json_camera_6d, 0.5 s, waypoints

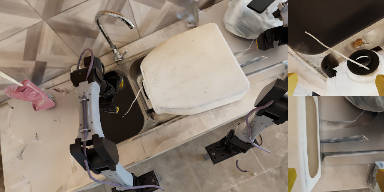R 475 -203 694, -1 -3 100, 97 -24 0, 94. L -112 4 829, 34 27 90, 15 -96 23, 94. Camera 914, -18 -35 -92
{"right": {"position": [0.475, -0.203, 0.694], "rotation": [-0.236, -0.971, -0.033, 0.972, -0.236, 0.001], "gripper": 0.094}, "left": {"position": [-0.112, 0.004, 0.829], "rotation": [-0.928, -0.054, 0.368, 0.146, -0.963, 0.228], "gripper": 0.094}}

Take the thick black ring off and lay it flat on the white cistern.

{"right": {"position": [0.486, -0.214, 0.694], "rotation": [-0.261, -0.963, -0.066, 0.965, -0.263, 0.014], "gripper": 0.094}, "left": {"position": [-0.057, -0.039, 0.882], "rotation": [-0.789, 0.447, 0.421, -0.273, -0.869, 0.412], "gripper": 0.094}}
